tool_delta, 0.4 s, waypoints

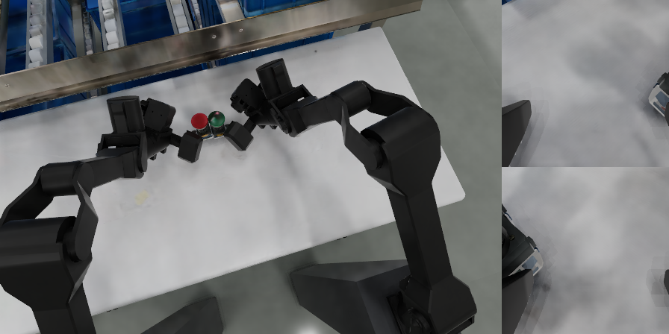R -22 722 366, -58 73 36, 54 2 84, 85. L -172 714 325, 29 72 63, 91 -1 -41, 85. Camera 746, 1 95 30, 100 -1 0

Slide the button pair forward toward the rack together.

R503502503501500499501 L503498503499501501501
